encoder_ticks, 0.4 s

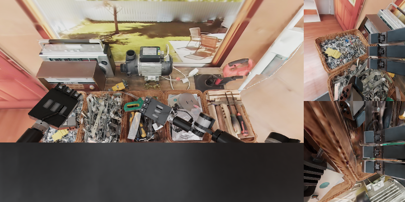R joints 105 -75 -125 -55 -23 -26 3, 384 -18 31, 38 -24 -90, -88 -40 -26, 17, tips -111 -69 128, -92 -90 121, -68 -108 122, -47 -128 116. L joints -71 -33 -13 135 -94 88 -68, 281 348 255, -5 38 -92, 94 34 9, 41, tips -112 65 131, -107 111 130, -84 131 131, -61 150 124. Torso joints 109. Base. Head 0 63. Camera 42 0 864, 45 -1 -89, 0 -100 1
3245,1189,624,1428,1786,1753,2083,17,-111,-69,128,-92,-90,121,-68,-108,122,-47,-128,116,1235,1677,1906,3585,973,3047,1273,41,-112,65,131,-107,111,130,-84,131,131,-61,150,124,109,0,0,2048,2048,2765

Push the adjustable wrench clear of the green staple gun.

3245,1190,625,1435,1787,1745,2083,16,-110,-69,128,-92,-91,122,-68,-108,122,-47,-129,116,1235,1677,1906,3585,973,3047,1273,40,-112,65,131,-107,110,130,-84,131,131,-61,150,124,109,0,0,2048,2048,2765
